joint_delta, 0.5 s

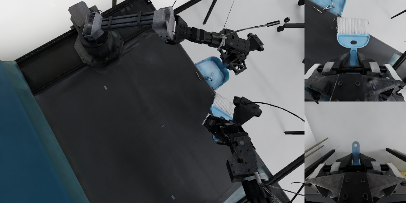R joints 51 68 -57 5 73 -41, -482 -84 -49, -12 -1 -99, 0 100 -1, 22. L joints -28 8 20 -12 51 42, -221 124 107, -23 -9 -97, -45 89 2, 24. Camera 11 9 792, -10 -15 -98, -85 53 0

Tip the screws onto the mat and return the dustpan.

R489495498500506504478 L452510459603573179476
